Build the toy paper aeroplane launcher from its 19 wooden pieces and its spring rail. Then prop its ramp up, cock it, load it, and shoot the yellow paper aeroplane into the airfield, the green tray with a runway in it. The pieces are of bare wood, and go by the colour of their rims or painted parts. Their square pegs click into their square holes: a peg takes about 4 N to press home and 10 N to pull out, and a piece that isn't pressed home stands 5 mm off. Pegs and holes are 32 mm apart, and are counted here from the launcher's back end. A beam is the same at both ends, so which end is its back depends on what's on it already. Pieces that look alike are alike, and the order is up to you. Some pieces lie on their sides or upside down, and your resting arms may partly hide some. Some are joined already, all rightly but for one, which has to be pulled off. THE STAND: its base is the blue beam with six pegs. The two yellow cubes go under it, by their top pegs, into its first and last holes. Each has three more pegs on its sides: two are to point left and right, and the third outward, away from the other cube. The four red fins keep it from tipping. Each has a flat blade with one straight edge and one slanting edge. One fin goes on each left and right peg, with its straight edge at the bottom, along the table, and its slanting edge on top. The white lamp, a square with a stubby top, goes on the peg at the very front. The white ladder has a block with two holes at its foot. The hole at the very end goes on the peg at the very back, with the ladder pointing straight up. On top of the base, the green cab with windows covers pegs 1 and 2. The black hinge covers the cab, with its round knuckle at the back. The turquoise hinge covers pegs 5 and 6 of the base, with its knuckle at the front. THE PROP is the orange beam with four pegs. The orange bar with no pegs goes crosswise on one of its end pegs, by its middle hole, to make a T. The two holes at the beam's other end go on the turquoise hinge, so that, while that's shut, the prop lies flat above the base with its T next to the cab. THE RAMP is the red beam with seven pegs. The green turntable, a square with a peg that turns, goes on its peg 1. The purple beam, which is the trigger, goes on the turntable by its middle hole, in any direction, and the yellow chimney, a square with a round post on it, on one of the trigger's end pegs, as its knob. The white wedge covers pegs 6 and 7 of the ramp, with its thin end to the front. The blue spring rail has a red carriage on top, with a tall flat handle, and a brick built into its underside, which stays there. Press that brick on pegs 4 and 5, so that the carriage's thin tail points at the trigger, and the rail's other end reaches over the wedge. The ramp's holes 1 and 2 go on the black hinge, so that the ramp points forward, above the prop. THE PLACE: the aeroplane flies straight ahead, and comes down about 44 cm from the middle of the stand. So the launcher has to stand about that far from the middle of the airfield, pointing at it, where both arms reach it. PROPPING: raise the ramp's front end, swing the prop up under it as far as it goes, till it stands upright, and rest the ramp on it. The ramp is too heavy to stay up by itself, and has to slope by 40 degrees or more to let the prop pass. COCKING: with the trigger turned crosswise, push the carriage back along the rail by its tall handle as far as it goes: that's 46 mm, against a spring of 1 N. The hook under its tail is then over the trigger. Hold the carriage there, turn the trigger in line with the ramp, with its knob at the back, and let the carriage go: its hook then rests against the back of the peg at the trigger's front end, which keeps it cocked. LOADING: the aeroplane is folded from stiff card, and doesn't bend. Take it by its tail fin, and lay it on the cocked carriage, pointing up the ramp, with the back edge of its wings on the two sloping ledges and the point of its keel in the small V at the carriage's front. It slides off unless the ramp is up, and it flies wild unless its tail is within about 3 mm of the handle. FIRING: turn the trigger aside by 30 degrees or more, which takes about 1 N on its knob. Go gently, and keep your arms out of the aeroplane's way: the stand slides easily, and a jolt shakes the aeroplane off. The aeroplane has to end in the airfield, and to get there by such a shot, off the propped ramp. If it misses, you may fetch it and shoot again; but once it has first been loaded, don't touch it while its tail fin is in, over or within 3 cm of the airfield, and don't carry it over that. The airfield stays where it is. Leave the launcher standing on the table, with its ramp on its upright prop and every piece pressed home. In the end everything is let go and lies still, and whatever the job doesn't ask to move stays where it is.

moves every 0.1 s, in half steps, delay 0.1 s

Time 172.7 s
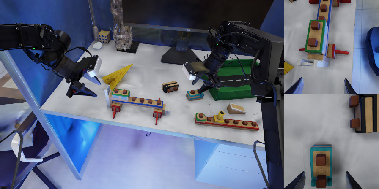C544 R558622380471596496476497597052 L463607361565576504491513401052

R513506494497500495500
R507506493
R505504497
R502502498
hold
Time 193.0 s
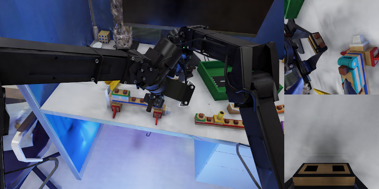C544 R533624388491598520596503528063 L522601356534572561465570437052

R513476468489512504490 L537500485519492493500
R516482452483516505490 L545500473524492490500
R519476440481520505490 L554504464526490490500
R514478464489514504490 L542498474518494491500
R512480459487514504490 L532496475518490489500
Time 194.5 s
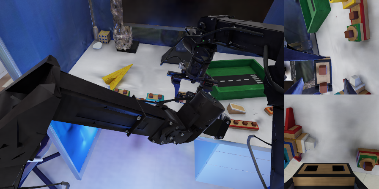C544 R539612356483598489598515489063 L542606342536548580477588458052

R508490477492506501490 L501492504503496496500
R507490479492506501490 L500494502
R507492479494506501490 L500496502
R507490479494506501490
R507490479494506501490
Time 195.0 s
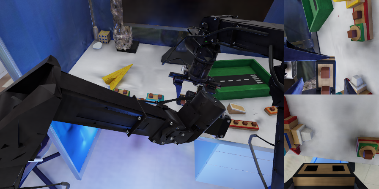C544 R540611352482597485597515484063 L542605343536547581479588458052

R507492483496506499490
R506494489
R505494495
R505496497
R505496497
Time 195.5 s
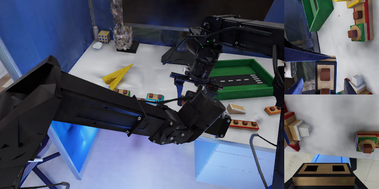C544 R540610350482597484597515481063 L542605343536547581479588458052

R505496497
R503498496
hold
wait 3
L504508511502502500500
L507512519
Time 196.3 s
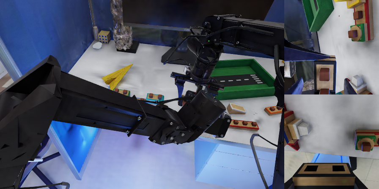C544 R541610349482597484597515481063 L542605343536546581479589459052

L508516524
L506510515
L508508511
L508508511
L508510513
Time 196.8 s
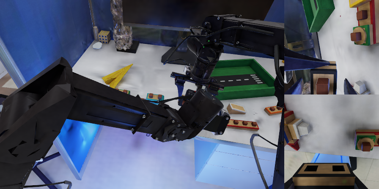C544 R541610349482597484597515481063 L544608347536546581479589459052

L506510513
L508508511
L507508509
L503504505502502500460
L502504502502502500460
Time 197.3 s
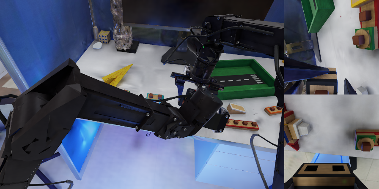C544 R541610349482597484597515481063 L545609350536545582479589459045

L502502500500502502462
L500500500500502502469
L500502500500502502469
L500502500500502502469
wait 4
R500500500498500500523
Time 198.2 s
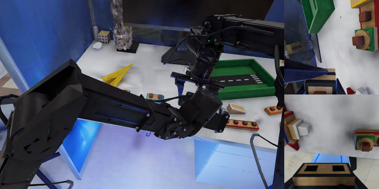C544 R541610350482597484597515481063 L545609350536545582479589460031

R500500500498500500523
R500500500500500500519
hold
hold
hold
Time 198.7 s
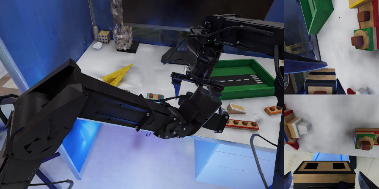C544 R541609349482597483597515480084 L545610350537546581478589460031

hold
R503478505
R507458507
R526444504503502505500
R542444500505504507500
R542452502507504507500
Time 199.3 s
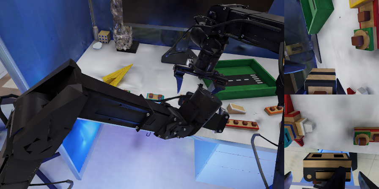C544 R543602351480597486596517480084 L545610350536546581478589460031

R546458501512504512500
R555464496516504515500
R544472501515504510500
R534480503513502508500 L495506495495502505490
R527484498513502508500 L492512489490506511490
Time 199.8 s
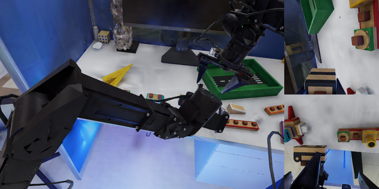C544 R555594351472596496594526476084 L545610350536546581478589459031

R520488499509502505500 L485518477481510517490
R508492503506500503500 L480518473477514521490
L470518469472514522490
L465518466470514524490
L456512471468510521490
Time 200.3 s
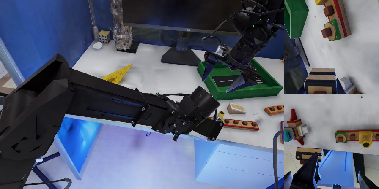C544 R558592351470595501592530476084 L540615344533564569461576448031

L449504478466508521490
L441488501465500515490
L438476521466494511490
L448476520475494506490
L451472527479492503490
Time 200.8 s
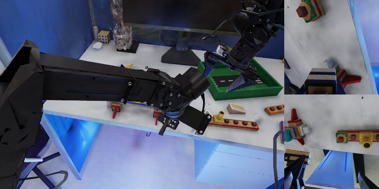C544 R558592351469595501592530476084 L528613344525583551452556432031

L453468529482490499490
L452462535482490497490
L449462539484488498490
L451460541486488496490
L452462537487488494490
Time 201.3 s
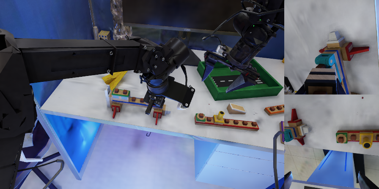C544 R558592351469595501592530476084 L516604354520588543461548422031

L450466535485488494490
L448466534485486494490
L446470534487486494490
L443476528485488494490
L440478523481488493490
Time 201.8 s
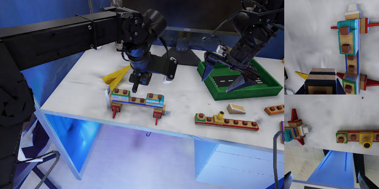C544 R558592351469595501592530476084 L503595364520590539474544414031

L440478523479488493490
L437494513471490493490
L435508502463492492490
L456532483457498493490
L479548468456504495490
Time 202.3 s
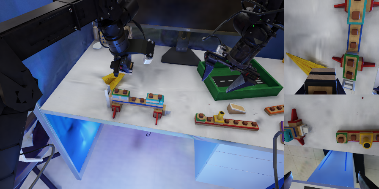C544 R558592351469595501592530476084 L488591371522594525487528405031

L499536469468508495490
L500530474475506494490
L499528480479504495490
L499532478477504494490
L501524482483504495490
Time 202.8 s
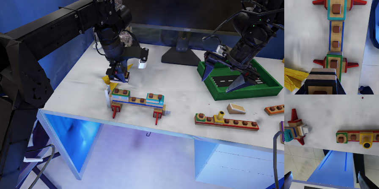C544 R558592351469595501592530476084 L486600366524597504486508401031

L502516486488504496490
L504516490492504497490
L502520490494502497490
L503520494497502495490
L503512496
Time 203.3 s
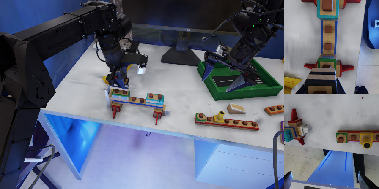C544 R558592351469595501592530476084 L486605365524597498485502401031

L504504499
L505502497
L503498494
L503494492
L503492492
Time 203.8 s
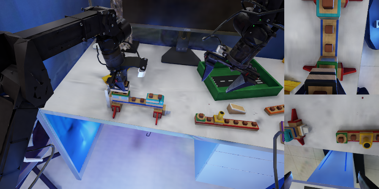C544 R558592351469595501592530476084 L486608365524597499485503401031

L503494494
L503494494
L501496494
L501496496
hold
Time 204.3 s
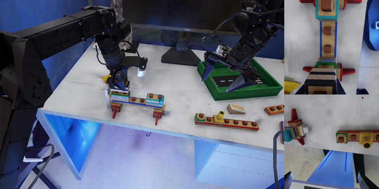C544 R558592351469595501592530476084 L486607365526597498484503401031

hold
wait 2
L500502498
L500504498498500502490
L500506498
L500508498
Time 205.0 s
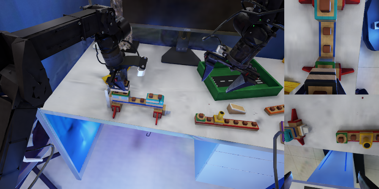C544 R558592351469595501592530476084 L486606364526597498484502401031

L500512498
L502512500498500502490
L502512502
L502516500496500501490
L502512500
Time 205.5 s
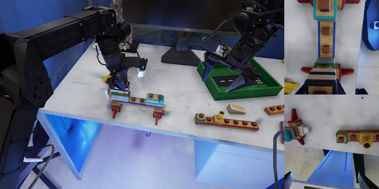C544 R558592351469595501592530476084 L486608364525597497484501401031

L500508498
L500504498
L500504498
L500504498
L500504498
L500504498
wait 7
L498514498500500502490
L496524497497500504490
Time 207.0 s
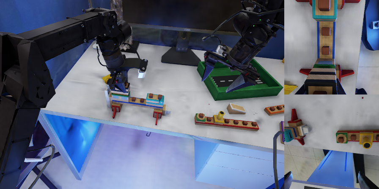C544 R558592351469595501592530476084 L486609364525597496484500401031

L498522500
L495526495495500505490
L493530495493500505490
L493532493493500507490
L493528493493500507490
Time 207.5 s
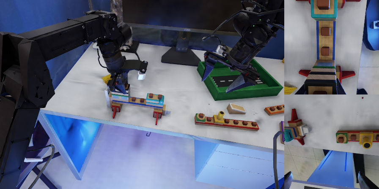C544 R558592351469595501592530476084 L486611364525597496484500401031

L493526493495500507490
L495516495497500504490
L496508497
L498510498
L496512497
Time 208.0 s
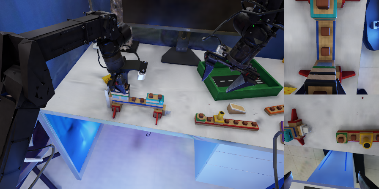C544 R558592351469595501592530476084 L486611364525597496484500401031

L497510495
L497510495
L497510495
L497510495
L496510497
L496510497
L496510497
L498508498
L496508497
L496510497
L496510497
L498508498
L498502498502500500490
L502494500504500499490
L502496502502494498490
L504500503500488500490
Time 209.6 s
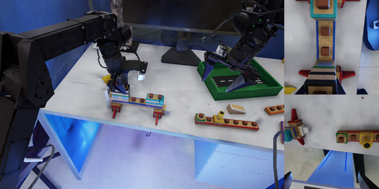C544 R558592351469595501592530476084 L486611364525597496484500401031

L506500503500484500490
L508498503502482500490
L507498505502480498490
L507500507502480498490
L507500507502480498490
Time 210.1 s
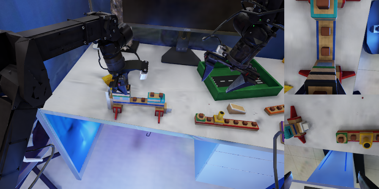C544 R558592351469595501592530476084 L487611364525597498493500400031

L507498509502480500490
L507498509502480500490
L505500509502480500490
L504500511504480499490
L504498511504480499490
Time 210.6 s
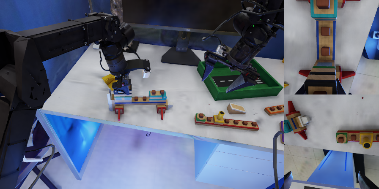C544 R558592351469595501592530476084 L489611364525597501506499400031

L504500511504480501490
L504500511502480500490
L504498511504478501490
L504498513504478501490
L504500513504478501490
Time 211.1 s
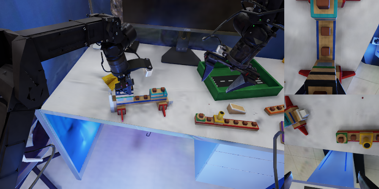C544 R558592351469595501592530476084 L490611364525597504518499402031

L502500514504480499490
L504500515504480499490
L504498513504480501490
L502498512504484501490
L500500512504490501490
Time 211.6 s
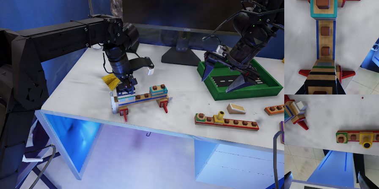C544 R558592351469595501592530476084 L491611364524597507529499404031

L498500512504494499490
L498498512504494499490
L498498512504496499490
L498500512504496501490
L498500512504496501490
L498500512504496501490
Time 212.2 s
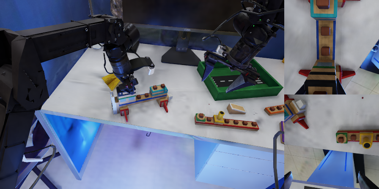C544 R558592351469595501592530476084 L491611364524597507531499405031

L498498510
L498498510
L499500508
L501500508
L501498506
L501498506
L499500506
L499500506
L499498506
L499500504
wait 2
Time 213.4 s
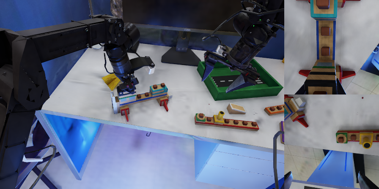C544 R558592351469595501592530476084 L492611365524597508533500405031

hold
L500500502502500500523
L500498502502500500523
L500498500500500500519
L500492486494502497500
L500492486494502497500
L502492488
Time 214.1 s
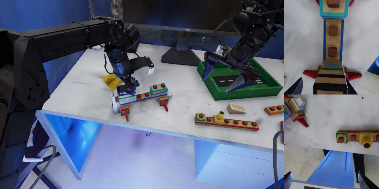C544 R558592351469595501592530476084 L491612367522597511534503406053

L502492490
R504512499507498495460 L497468491
R510526498514496488460 L495446491
R519538497525494480468 L493436491
R525546498534494475487 L491440491
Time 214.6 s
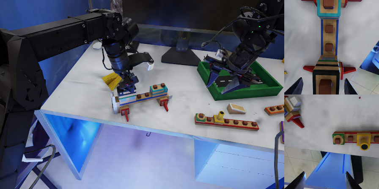C544 R559596349473596504594527479047 L490606365523597510533501406053

R529552496538494474500 L493468491
R531552499541496472500 L497490493
R531550495541498472500
R531544495538500474500
R522526501529500482500
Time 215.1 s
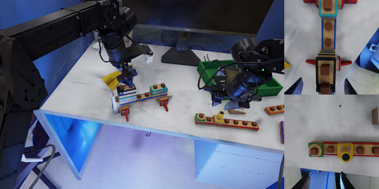C544 R565610343492596528598512487039 L489600364523597509533501406053

R517518505524500486500
R516518500522500487500
R517518497520502487500
R516512498518502489500
R512506504515502492500
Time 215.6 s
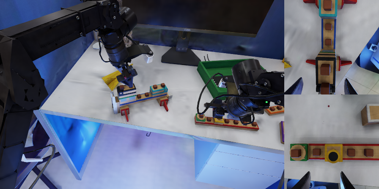C544 R569617340501591542599505488039 L490599364523597509533501406053

R509506509511500494500
R506506511509500495500
R507508509507500495500
R507512509507502495500
R507512509507502495500
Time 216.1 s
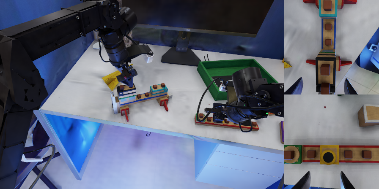C544 R570620340503588547599503489039 L490599364523597509533501406053

R507506509507502495500
R505500509
R503498509
R501498506
R503498505
